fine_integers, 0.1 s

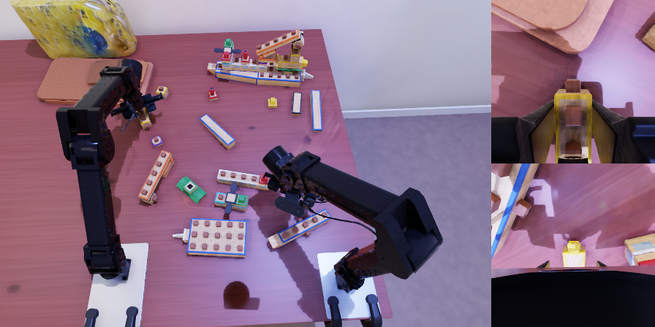R 234 -167 41, 23 -12 -97, 42 91 -1, 61. L 514 343 20, 23 12 -97, 44 -90 0, 31. Camera -110 -43 851, 47 2 -88, 4 -100 0
23428,-16708,4124,6257,28166,-970,6050,51413,34322,1974,-29765,-6917,-3925,3117

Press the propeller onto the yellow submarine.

23805,-16785,3017,6217,28133,-953,6100,51415,34321,1976,-29785,-6909,-3920,0
